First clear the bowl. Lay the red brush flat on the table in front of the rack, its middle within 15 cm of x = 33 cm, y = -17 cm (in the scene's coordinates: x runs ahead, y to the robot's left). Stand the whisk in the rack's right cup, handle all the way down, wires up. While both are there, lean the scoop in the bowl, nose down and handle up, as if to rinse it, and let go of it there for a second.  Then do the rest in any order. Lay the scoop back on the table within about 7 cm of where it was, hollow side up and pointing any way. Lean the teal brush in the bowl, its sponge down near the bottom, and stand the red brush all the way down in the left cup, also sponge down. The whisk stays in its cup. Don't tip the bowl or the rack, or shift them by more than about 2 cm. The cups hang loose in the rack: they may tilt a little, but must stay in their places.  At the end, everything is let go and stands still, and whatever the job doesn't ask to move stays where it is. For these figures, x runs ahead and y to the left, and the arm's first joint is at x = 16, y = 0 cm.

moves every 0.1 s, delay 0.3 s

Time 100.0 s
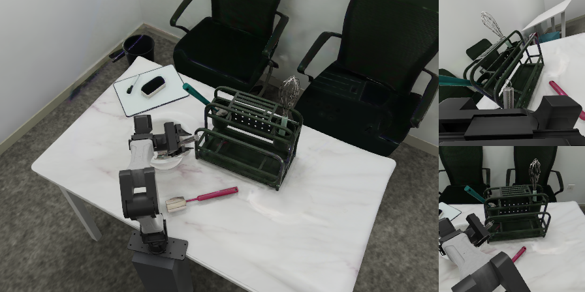C554 R472787460590527535520546414046

R485489490502503499500
R489491490502503499500
R493491491502503499500
R497492494502503499500
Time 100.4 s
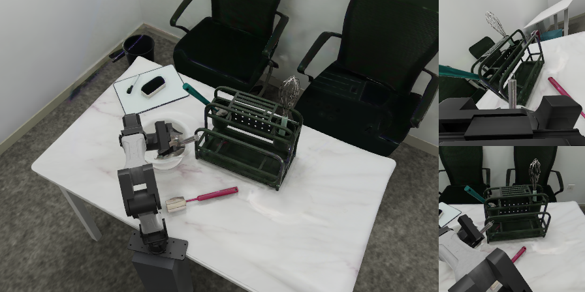C554 R464784460589528537521547414046

R500493498503503499500
R501494500503502499500
R501494502504502499500
R500494504504501499500
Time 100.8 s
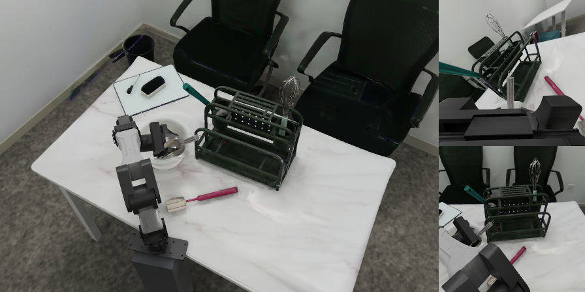C554 R463783457589529535519546413046

R500493505504501499500
R499494505504500499500
R499496503
R499498502
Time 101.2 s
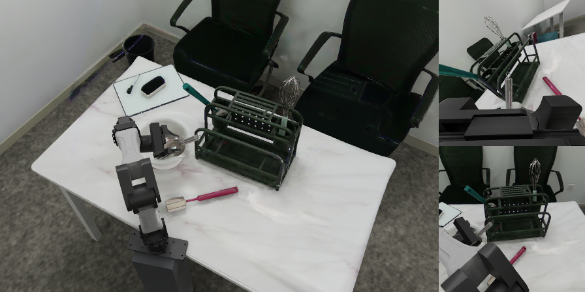C554 R463782456590528534518547414046

hold
hold
hold
R503504504499500502500
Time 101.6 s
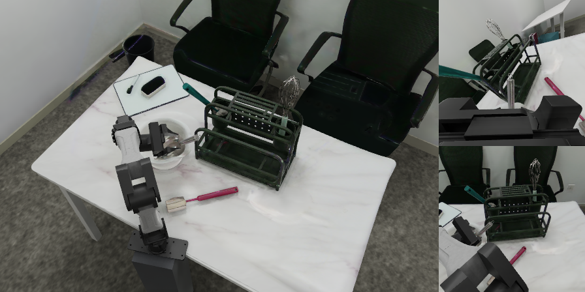C554 R463781457590526535519548414046

R506508507498499504500
R511512510497498506500
R515516510496497507500
R516516508496497506500
R514513509498496505500
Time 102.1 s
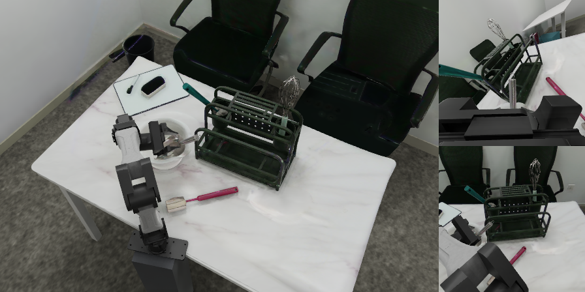C554 R464781459590527535519548414046

R512510509499496504500
R511509508500496504500
R507506506500497504500
R503504503500497504500
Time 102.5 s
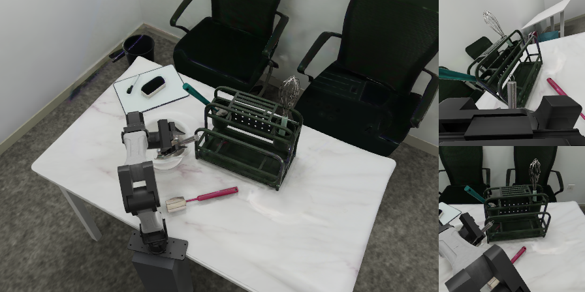C554 R470786461589530534518545413046

R500504501500497504500
R500504499500497504500
R501504498500498504500
R501504497500498503500
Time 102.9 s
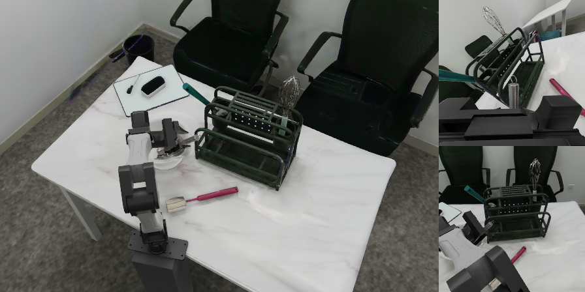C554 R471786463589530535519546413046

R501504497499499503460
R500503498499499502460
R500502500499499501469
R500501500500499500484
